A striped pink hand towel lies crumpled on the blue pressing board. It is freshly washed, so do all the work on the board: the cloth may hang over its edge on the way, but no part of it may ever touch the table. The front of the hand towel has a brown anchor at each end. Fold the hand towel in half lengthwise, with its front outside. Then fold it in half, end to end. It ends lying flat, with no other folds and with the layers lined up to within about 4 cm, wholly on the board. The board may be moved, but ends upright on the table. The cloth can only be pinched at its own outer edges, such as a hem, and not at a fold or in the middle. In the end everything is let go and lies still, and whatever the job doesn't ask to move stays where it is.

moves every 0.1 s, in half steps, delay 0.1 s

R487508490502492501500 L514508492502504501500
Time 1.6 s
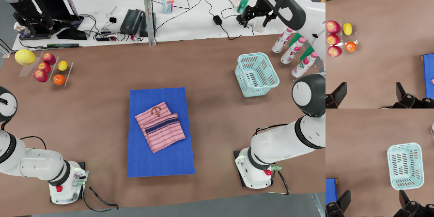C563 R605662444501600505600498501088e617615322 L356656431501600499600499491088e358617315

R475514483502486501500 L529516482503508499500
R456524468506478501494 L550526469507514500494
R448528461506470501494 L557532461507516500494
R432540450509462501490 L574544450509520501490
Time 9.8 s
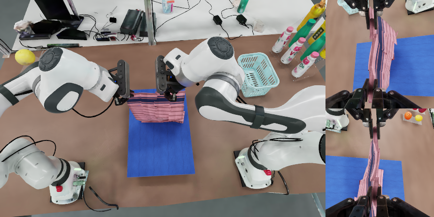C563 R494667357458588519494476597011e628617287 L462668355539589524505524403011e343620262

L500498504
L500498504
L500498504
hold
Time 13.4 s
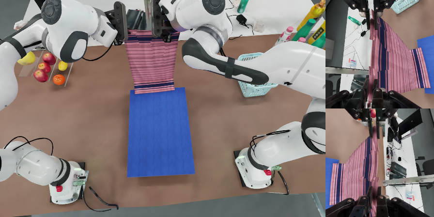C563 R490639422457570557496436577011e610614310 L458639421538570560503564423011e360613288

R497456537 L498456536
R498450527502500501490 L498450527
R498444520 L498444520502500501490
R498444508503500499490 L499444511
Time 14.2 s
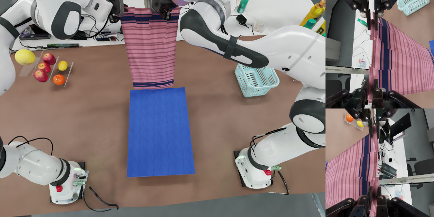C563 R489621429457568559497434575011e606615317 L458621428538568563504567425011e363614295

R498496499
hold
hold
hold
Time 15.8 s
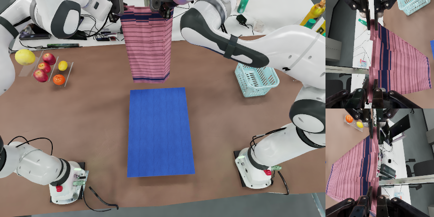C563 R489621429456568559496433574011e605615317 L458621428538568563504567426011e364614295

hold
hold
hold
hold
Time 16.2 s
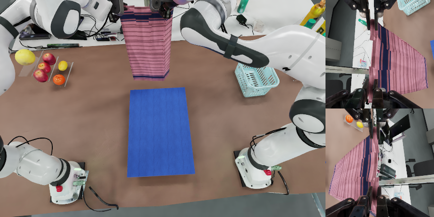C563 R489620429456568559496433574011e605615317 L458621428538568563504567426011e364614295

hold
hold
hold
hold
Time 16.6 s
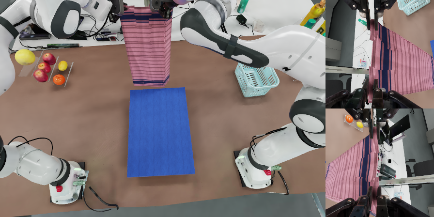C563 R489620429456568559496433574011e605615317 L458621428538568563504567426011e364614295

hold
hold
hold
hold
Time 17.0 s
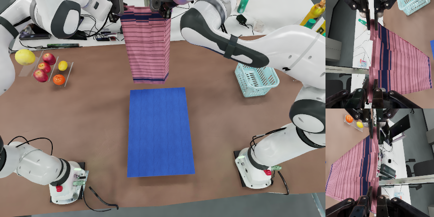C563 R489620429456568559496433574011e605615317 L458621428538568563504567426011e364614295

hold
hold
hold
hold
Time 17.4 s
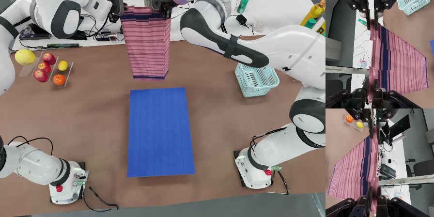C563 R489620429456568559496433574011e605615317 L458621428538568563504567426011e364614295

hold
hold
hold
hold
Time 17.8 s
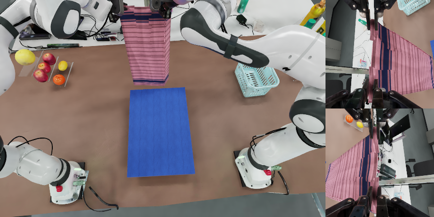C563 R489620429456568559496433574011e605615317 L458621428538568563504567426011e364614295

hold
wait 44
R502518501 L500518500
R502536501 L500536500
R501554482 L501554482
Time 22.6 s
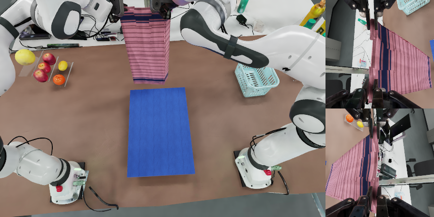C563 R489624429457568559496433574011e607615316 L458624428537568563503567426011e363614293

R500556463 L500556463
R505534422503500499490 L501534422503500499490
R506510397504500500490 L501510397
R507508387506502501490 L501510385506500501490
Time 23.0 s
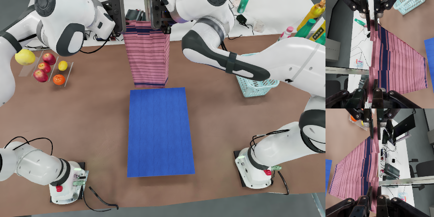C563 R489631416456567559495432573011e611614306 L458631415538567563503568426011e359614283

R509524392506502501490 L500524392506498501490
R506544404509502501490 L503546403509498501490
R505550406509500501490 L504550405509500501490
R506560409509500501490 L502560409509500501490
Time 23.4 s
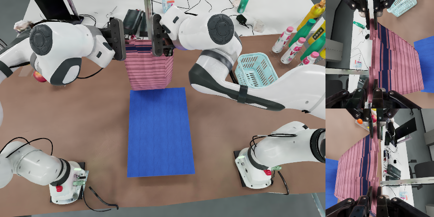C563 R491639394457564563496429570011e619616291 L459639393537564567502571430011e352618266

R506564413508500502490 L502564411507500500490
R506568418508502502490 L504570417508498498490
R504570417508500502490 L504572417510498499490
R505572420508500502490 L502574420509500501490
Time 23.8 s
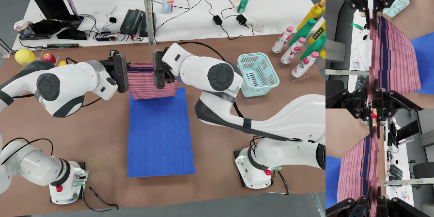C563 R492653376457561566496425566011e625620278 L460653375537561570503575434011e347625251

R504574421508500502490 L502574420507500500490
R504574421508500502490 L504572421505500499490
R504572421508500502490 L505574420507500500490
R504574424508502502490 L505576420507500500490
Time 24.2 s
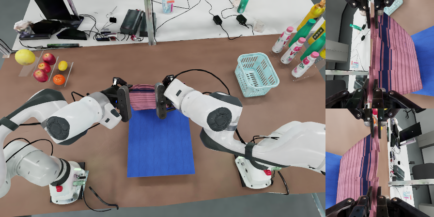C563 R493669359456557569496422562011e629626267 L460669358537557573502578438011e342634240

R503574423508502502490 L505576420508500498490
R501574422508500502490 L504576421506500497490
R503574423506500501490 L504576421505500499490e468542472
R503576423508500502490 L505578420507500500490
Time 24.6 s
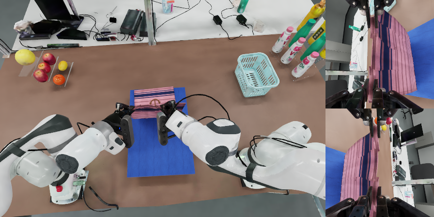C563 R493684345456554572497419559011e631632258 L461683344537554576502581441011e338643232

R501574422509500501490 L505578420509500501490
R504576421511500501490 L504578421510498499490
R503576423508500502490 L504578421508498498490
R500576424508500502490 L506578421507500500490
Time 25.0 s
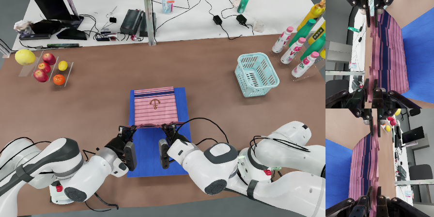C563 R495702327456549575497415553011e633641249 L462702326537549579502585447011e332652227

R500576424508500502490 L504578421509500501490
R499576421511500501490 L504578421510500499490
R499576421511500501490 L505578420512500500490
R500576419511502501490 L506578421512500500490e499528486
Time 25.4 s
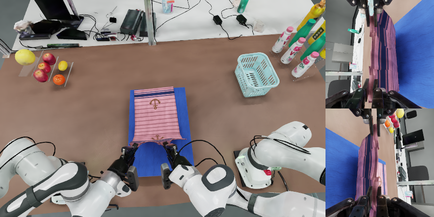C563 R495717314456544578497412548011e634649243 L462717312537544582501588452011e329658224

R497576420511500501490 L507578419510498499490e506526485
R497572425512500502490 L509574424512500500490
R499568430514500503490 L508572431513500501490
R499562446511500501490 L506564448512500500490
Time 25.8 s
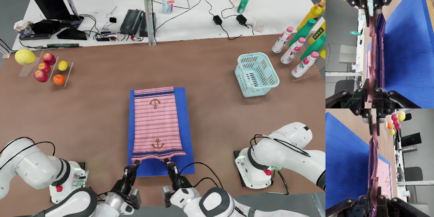C563 R496735297456535582497408538011e633660236 L463734296537536586501592461011e330666221

R496558454506500501490 L505560459508500498490
R495554472503500502490 L504556472
R495554476 L503556479503500499490
R498542483 L503542483
